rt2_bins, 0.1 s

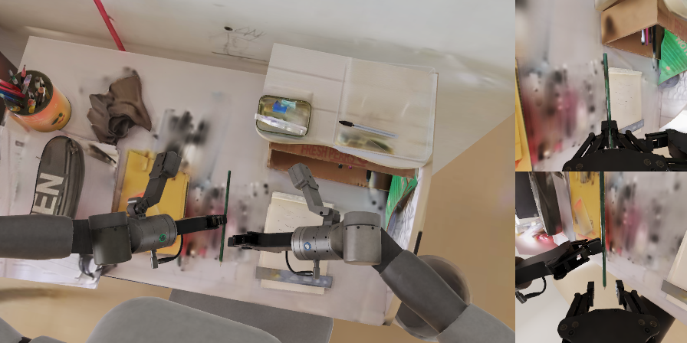R 247 46 126, -18 74 -65, 16 -63 -76, 31. L 282 98 101, 43 -53 -73, 17 -75 64, 4. Camera 140 -21 1105, 24 8 -97, 30 -95 0

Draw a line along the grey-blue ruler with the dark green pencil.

0 124 135 121 128 130 126 151 128 128 128 128 128 128 255
